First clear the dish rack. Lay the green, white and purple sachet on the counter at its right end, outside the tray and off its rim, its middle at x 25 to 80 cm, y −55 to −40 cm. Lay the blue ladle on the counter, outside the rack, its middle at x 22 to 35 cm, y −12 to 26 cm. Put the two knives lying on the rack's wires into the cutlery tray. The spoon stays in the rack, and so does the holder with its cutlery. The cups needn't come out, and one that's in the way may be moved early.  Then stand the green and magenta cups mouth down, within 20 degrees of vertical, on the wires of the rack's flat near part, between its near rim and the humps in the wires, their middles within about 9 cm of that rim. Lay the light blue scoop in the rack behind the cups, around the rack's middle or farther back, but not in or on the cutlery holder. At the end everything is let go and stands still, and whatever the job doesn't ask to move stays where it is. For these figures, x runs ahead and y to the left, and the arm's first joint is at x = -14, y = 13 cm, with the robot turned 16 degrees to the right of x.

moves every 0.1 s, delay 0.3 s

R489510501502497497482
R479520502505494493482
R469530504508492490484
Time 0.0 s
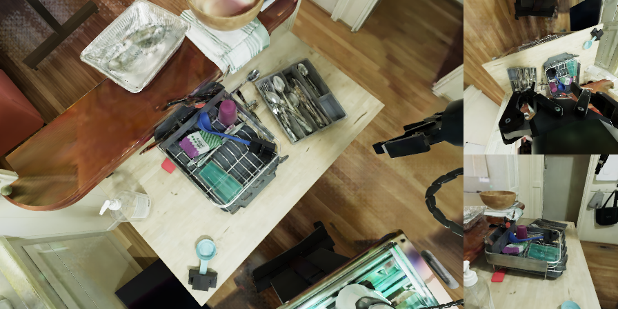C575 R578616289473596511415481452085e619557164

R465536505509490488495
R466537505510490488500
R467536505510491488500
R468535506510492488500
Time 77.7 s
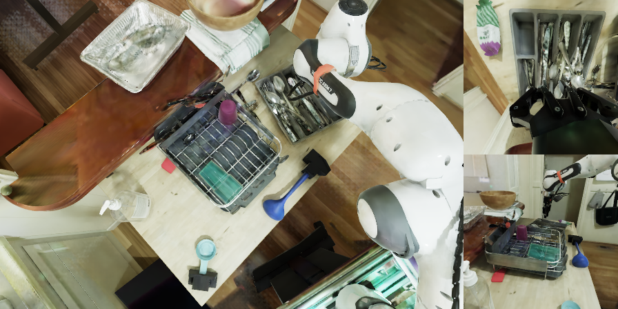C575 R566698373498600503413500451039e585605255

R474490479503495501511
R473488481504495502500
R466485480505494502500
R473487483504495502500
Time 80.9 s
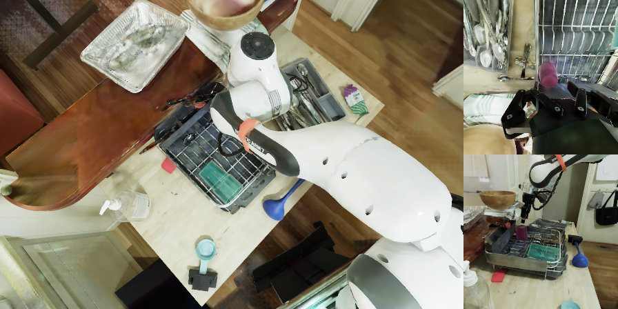C575 R499686343485598512431498428073e567587237

R494501512
R495501512
R496502510
R497502507
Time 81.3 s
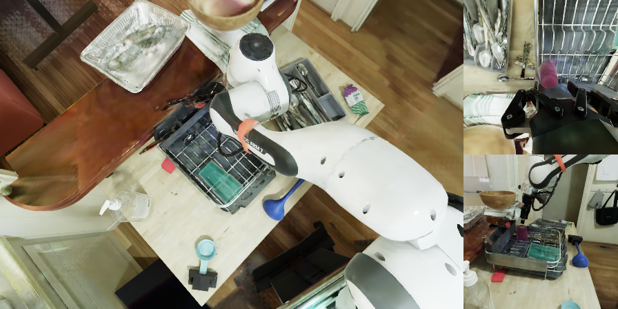C575 R498686344485598512431498428073e566587237

R499502505
R500500502
hold
R502498500
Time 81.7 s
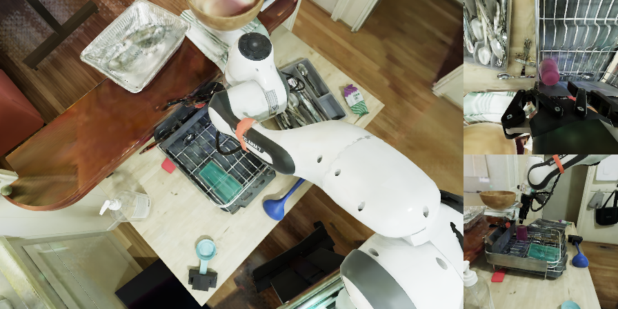C575 R497687346484598514430499428073e566589238

R502499499
R502499499
R502500498
R502500498
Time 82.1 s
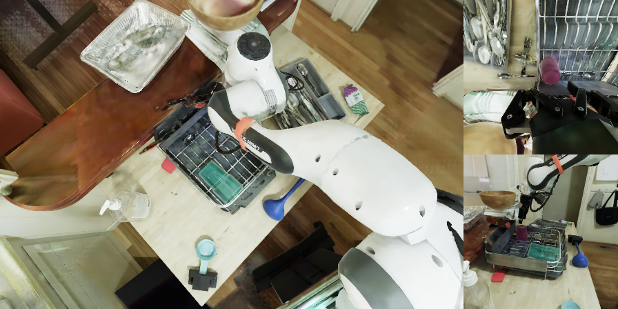C575 R497687347484598514430499428073e565590238

R501500498
R501500498
R501500498
R500510499
R499519499
R498523500
R497525501
R496523503
R495519503
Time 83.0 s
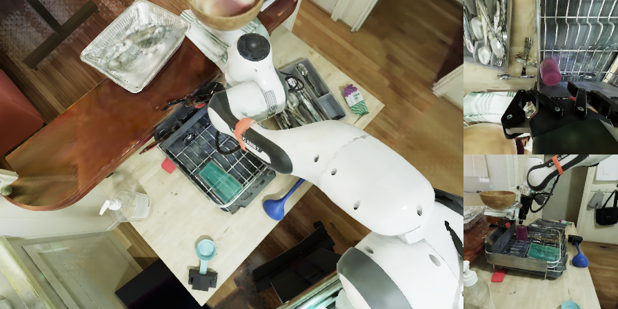C575 R497689347485598514430500428073e565590239

R495515504
R495512504
R495510504
R495509505
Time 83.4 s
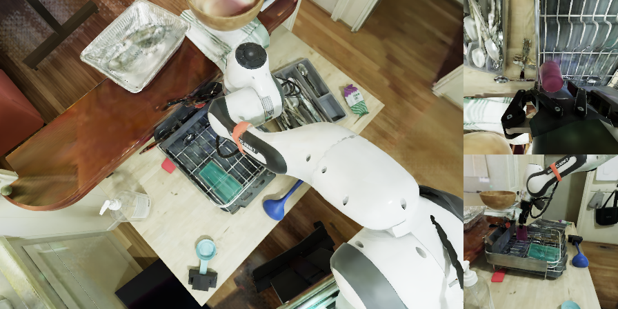C575 R497696346486598514430500428073e564593240

R495510505
R494510506
R494507506
R494505505
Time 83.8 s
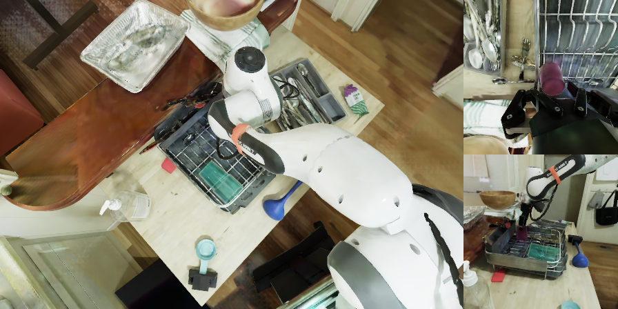C575 R497698346486598514430500428073e563594240

R495504505
R495504504
R495504504
R495504504
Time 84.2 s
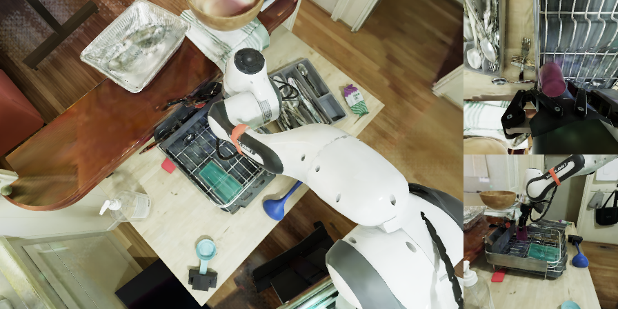C575 R496699347486598514430500428073e563595241

R496504504500500501460
R496504502500500501460
R498505500499500500460
R499507498499500500460
R499507498499500500460
R499507498499500500460
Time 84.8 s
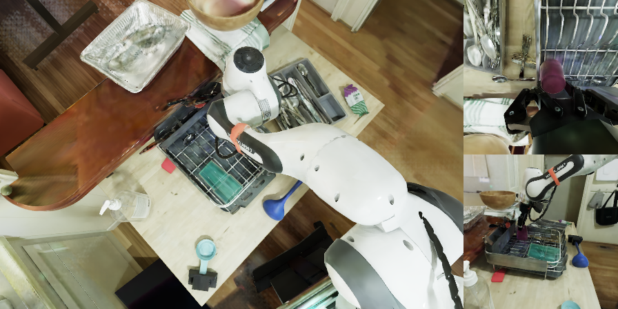C575 R495699348485598515430501428059e563596241

R499507498499500500460
R499507498
R499507498
R499507498
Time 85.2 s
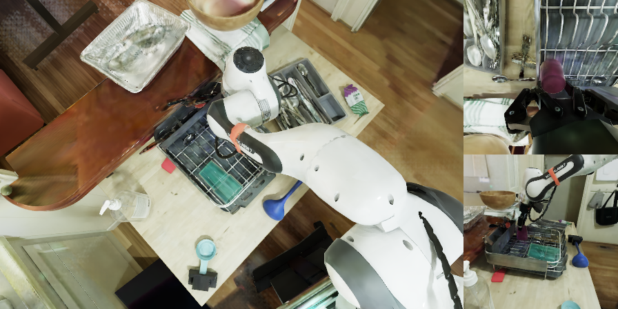C575 R495698348485598515430501428059e563596241

R499507498
R499507498
R499507498
R499507498
R499507498
R499507498
R499507498
R499507498
R499507498
R499507498
R499507498
R499507498
R499507498
R499507498
R501495496
R502483494
R507470486
R513459478
R522456467
R531458455
R538463446
R533472452
R535480451
